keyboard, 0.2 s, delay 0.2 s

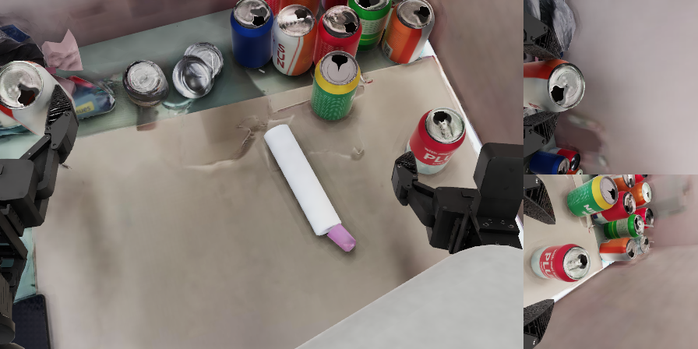R 243 755 308, 8 58 81, 100 -1 -9, 92. L -262 620 330, -1 25 97, 100 0 1, 62. Camera 885, 0 94 35, 100 0 0

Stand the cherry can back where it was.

R> d1 f8 w11 k2 L> x41
